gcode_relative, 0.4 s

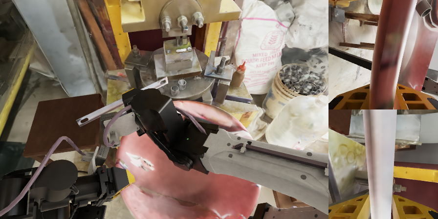R 267 89 947, 71 63 -32, 29 16 94, 21. L 84 78 848, 34 -78 -53, 22 -48 85, 15. Camera -34 -43 1351, 56 8 -82, 7 -100 -4

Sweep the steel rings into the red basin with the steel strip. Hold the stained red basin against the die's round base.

T1 G91 G1 X0.5 Y11.8 Z-6.4 A2.8 B1.1 C3.0 S0.0
T2 G91 G1 X0.0 Y0.0 Z0.0 A0.0 B0.0 C0.0 S0.0
